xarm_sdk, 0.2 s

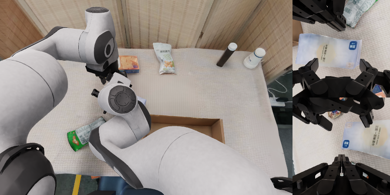R 493 163 196, 34 36 -87, -28 -84 -46, 1. L 566 139 179, -30 0 -96, 34 93 -11, 85. Camera 232 -15 858, 38 0 -93, 2 -100 1
right.set_servo_cartesian([492.7, 162.6, 196.4, -151.9, -10.8, -24.0])
right.set_gripper_position(12)
left.set_servo_cartesian([566.5, 138.8, 178.6, -173.5, -16.0, 158.0])
left.set_gripper_position(849)

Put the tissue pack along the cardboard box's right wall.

right.set_servo_cartesian([487.6, 159.2, 195.4, -152.0, -10.8, -24.1])
right.set_gripper_position(1)
left.set_servo_cartesian([569.9, 134.2, 174.3, -173.5, -15.6, 158.2])
